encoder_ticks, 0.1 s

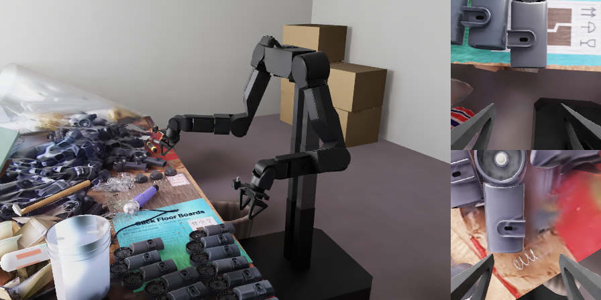R joints -22 3 -12 -72 3 -20 74, 602 -338 75, 30 -18 -94, -53 -85 -1, 77. L joints -7 -22 14 95 23 -7 -67, 457 392 77, 43 3 -90, 7 -100 0, 73. Torso joints 20. Base. Camera 963 1608 796, -31 -89 -34, -94 33 0
1794,2086,1912,1231,2078,1824,2887,77,1968,1803,2208,3133,2308,1970,1280,73,20,0,0,2048

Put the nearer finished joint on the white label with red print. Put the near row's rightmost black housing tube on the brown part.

1794,2086,1912,1231,2077,1824,2887,78,1968,1803,2208,3133,2308,1970,1280,74,20,10,0,2048
